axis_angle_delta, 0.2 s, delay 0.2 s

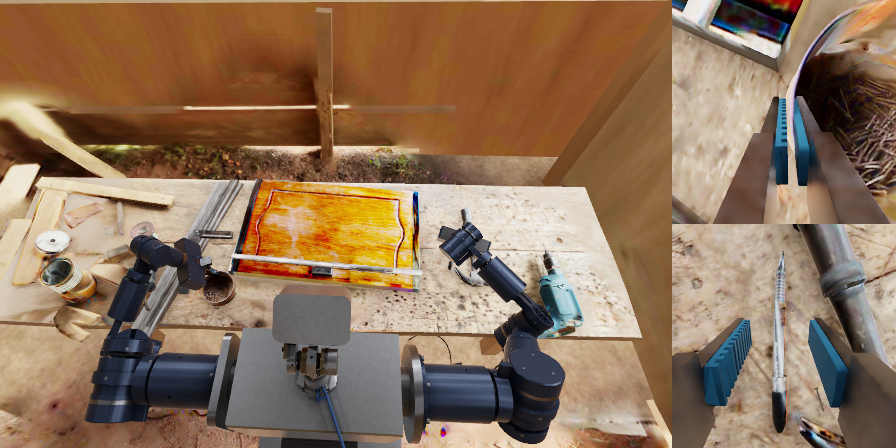R 560 -443 58, 38 -16 -91, -36 -93 1, 36. L 419 419 49, 17 -39 -90, -93 -37 -1, 4. Camera -130 -48 1226, 55 4 -83, 5 -100 -1

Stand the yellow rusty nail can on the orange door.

right position: 0.2 0.1 0.3; rotation: 0.70 -0.58 -0.41 0.4; gripper: 3.6
left position: 0.1 0.0 4.0; rotation: 0.41 0.82 0.40 0.4; gripper: 0.0
